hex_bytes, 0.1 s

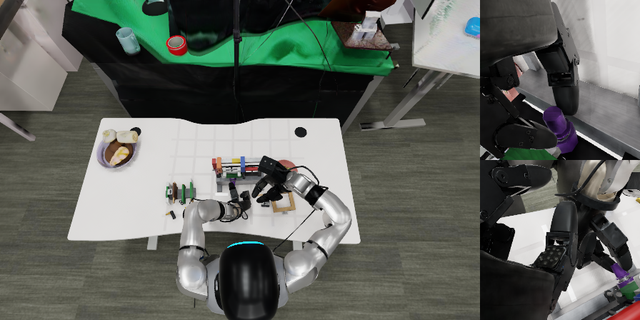R 44 875 257, -71 27 -65, -33 69 64, 22, tips -8 72 127, 1 104 125, -44 50 62. L -51 1001 348, -17 -3 98, -10 -99 -5, 22, tips -14 -73 125, -13 -104 124, -52 -47 58. Camera 1077, -2 91 42, 100 2 0

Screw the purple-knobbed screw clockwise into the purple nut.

800800800800800800BB980080080080080080080080080080080080082883C723B9A800800800800800800800800800
